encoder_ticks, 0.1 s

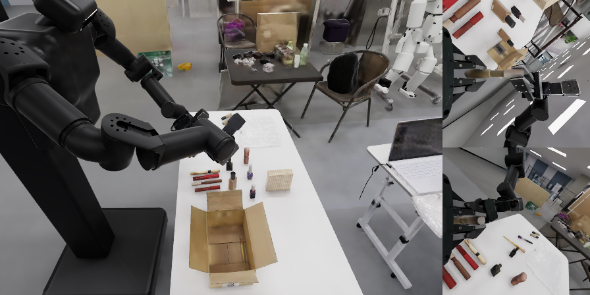R joints -69 -30 84 -71 -77 44 48, 442 7 229, -26 82 -51, 70 -21 -69, 18. L joints -23 40 -64 -83 80 1 -40, 378 0 170, 26 -97 0, -64 -17 75, 18. Camera 492 -793 860, 0 77 -64, 100 -1 0
1268,1711,3004,1243,1176,2552,2595,18,1783,2502,1317,1101,2955,2063,1592,18

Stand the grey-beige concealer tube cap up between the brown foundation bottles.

1278,1703,3004,1230,1173,2547,2588,0,1783,2502,1317,1101,2955,2063,1592,0
